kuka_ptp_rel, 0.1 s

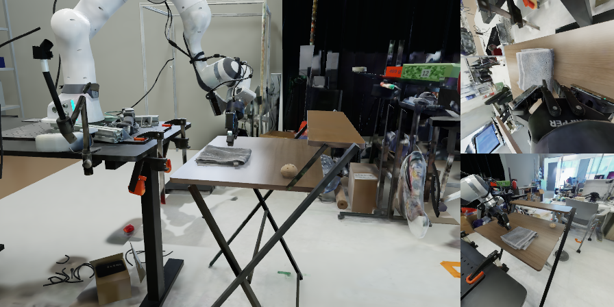R joints 22 49 -1 -104 -48 124 59, 553 68 44, 0 -67 -74, 0 74 -67, 24. Camera 818 -1180 328, -20 95 -25, 98 21 0

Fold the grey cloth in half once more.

PTP_REL {A1 0.10, A2 0.18, A3 -0.25, A4 -0.06, A5 -0.26, A6 0.24, A7 0.34}
GRIP(15.8)
